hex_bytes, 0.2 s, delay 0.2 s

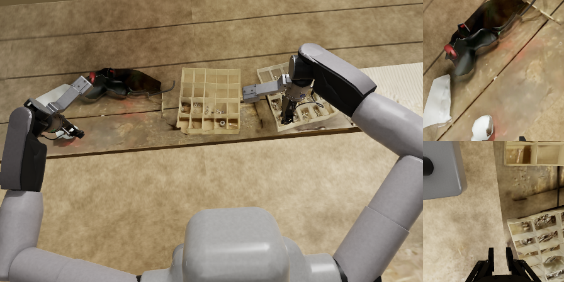R 211 937 490, -1 100 -1, 5 1 100, 17. L -464 958 481, -7 92 39, 75 31 -59, 70. Camera 1101, -1 92 40, 100 2 0

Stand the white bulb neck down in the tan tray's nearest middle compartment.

7E57FD7F77FF80380BC3377B7988BB7516ACA34000
